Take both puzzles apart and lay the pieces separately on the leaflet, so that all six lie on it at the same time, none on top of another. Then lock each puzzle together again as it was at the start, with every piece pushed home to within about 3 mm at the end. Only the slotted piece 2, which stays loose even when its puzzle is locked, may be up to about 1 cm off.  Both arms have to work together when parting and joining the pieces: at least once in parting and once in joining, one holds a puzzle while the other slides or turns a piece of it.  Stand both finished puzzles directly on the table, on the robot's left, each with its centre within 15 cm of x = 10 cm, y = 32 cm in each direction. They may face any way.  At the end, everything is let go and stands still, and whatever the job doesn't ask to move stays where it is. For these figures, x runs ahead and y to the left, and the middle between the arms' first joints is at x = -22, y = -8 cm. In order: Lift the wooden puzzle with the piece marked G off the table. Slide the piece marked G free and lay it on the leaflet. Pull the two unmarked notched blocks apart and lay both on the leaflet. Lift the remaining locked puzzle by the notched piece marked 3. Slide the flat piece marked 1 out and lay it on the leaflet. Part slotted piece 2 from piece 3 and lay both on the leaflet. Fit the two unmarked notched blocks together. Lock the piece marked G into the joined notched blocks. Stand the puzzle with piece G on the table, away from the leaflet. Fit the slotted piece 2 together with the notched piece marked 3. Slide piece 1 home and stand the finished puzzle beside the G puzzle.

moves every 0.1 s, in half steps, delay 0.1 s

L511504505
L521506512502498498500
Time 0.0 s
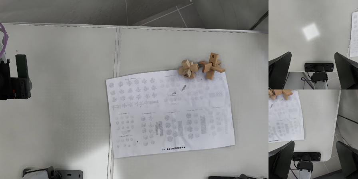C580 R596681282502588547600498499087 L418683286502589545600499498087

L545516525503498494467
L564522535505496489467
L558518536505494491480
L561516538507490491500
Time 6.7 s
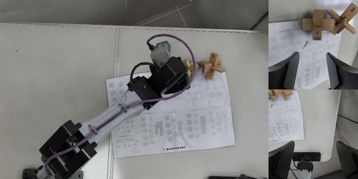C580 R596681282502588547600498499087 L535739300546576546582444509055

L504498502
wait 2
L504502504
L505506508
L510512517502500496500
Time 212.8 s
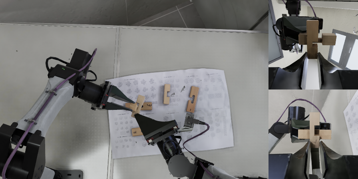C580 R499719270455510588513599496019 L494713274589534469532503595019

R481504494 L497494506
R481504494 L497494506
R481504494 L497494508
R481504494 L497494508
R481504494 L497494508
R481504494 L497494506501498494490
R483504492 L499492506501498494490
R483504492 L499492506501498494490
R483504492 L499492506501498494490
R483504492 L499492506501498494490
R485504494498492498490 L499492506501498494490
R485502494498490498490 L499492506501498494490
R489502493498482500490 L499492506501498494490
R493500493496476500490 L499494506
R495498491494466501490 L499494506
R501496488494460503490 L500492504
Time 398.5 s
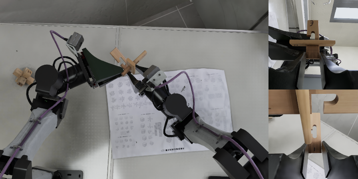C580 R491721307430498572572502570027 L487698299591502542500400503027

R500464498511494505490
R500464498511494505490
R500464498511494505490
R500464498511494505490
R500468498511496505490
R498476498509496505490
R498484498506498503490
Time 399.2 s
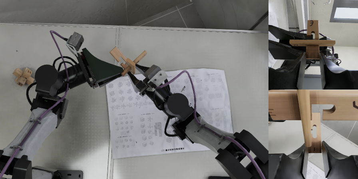C580 R491718307429496570570501571027 L487698299591502542500400503027

R498488498504498504490
R500488500
R500488500
R500488500
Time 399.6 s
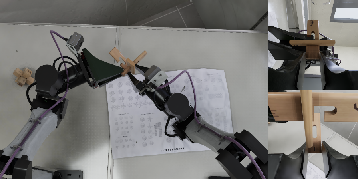C580 R490718307428496570570501572027 L487698299591502542500400503027

R500488500
R500488500
R500490500
R500492500
R500496500
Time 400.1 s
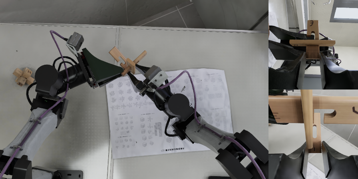C580 R490717307428494569570500572027 L487698299591502542500400503027

hold
hold
hold
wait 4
R502500498
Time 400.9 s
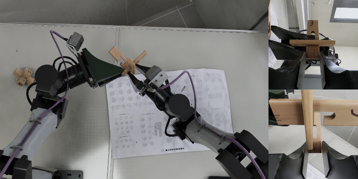C580 R490716307428493569570500572027 L487698299591502542500400503027

R504498496
R507494491
R509490487
R512490483498500496490
R512492483495500494490
R512500481493500493490
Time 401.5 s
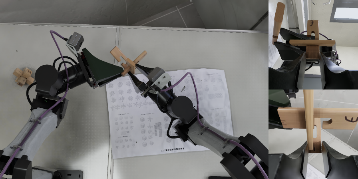C580 R492711305429490569570500572027 L487698299591502542500400503027

R510512481491500491490
R506524485489500489490
R505530487489500489490
R505528487489500489490
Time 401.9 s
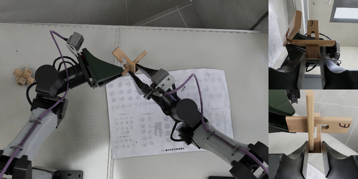C580 R493708304429490569570500572027 L487698299591502542500400503027

R507526487489500489490
R506520485489500489490
R504520485491500491490
R503520488491500491490
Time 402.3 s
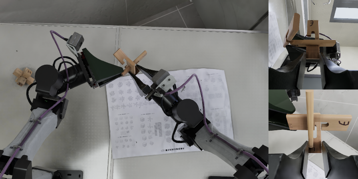C580 R495709302428494569570500572027 L487698299591502542500400503027

R501518490493500493490
R499518490493500495490
R499516492495500494490
R499516492495500494490
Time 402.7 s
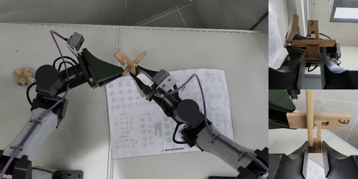C580 R495709302428495570570500572027 L487698299591502542500400503027

R499516492495500494490
R499516492495500494490
R499516492495500494490
R499516492495500494490
R497516492495500494490
R497514494
R496512496
R498508496
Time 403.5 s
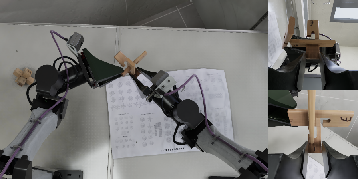C580 R495710301428497569569500572027 L487698299591502542500400503027

R498506496
R498506496
R498506496
R498506498
R498506498
R498506498
R498506498
R498506498
R498506498
R498504498
R498504498
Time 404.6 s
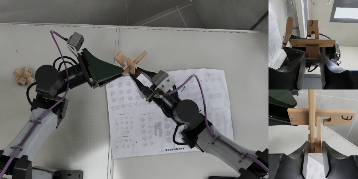C580 R495711301428498569569500572027 L487698299591502542500400503027

R498504498
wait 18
R500500498
R500498496500498500490
R499496494
R499494492
R501492492
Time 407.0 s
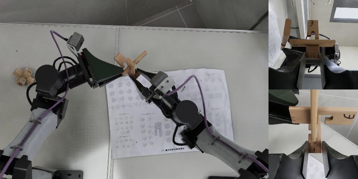C580 R495711300428498569569500572027 L487698299591502542500400503027

R501488492
R503484492500498500490
R503480492
R505478491
